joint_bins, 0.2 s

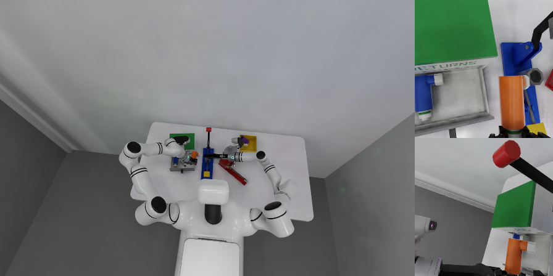R joints 37 101 -109 -62 110 55 -13, 393 44 197, 15 89 -42, 26 -45 -86, 45. L joints -74 -65 -12 -90 -99 39 125, 370 137 135, 15 -25 -96, -5 -97 24, 21. Camera -170 18 1379, 51 3 -86, 6 -100 0

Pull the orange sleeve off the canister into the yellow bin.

128 128 128 128 128 128 128 182 134 136 127 111 142 109 120 36
